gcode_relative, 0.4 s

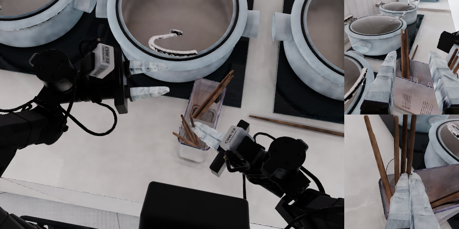R 267 7 191, 41 90 -17, 91 -40 9, 4. L 325 88 269, 28 -96 3, -96 -28 2, 39. Camera 58 16 884, 31 6 -95, 19 -98 0

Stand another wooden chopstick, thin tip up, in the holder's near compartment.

T1 G91 G1 X0.1 Y0.4 Z-3.5 A-0.1 B-0.5 C-0.1 S16.0
T2 G91 G1 X0.0 Y0.0 Z0.0 A0.0 B0.0 C0.0 S39.9
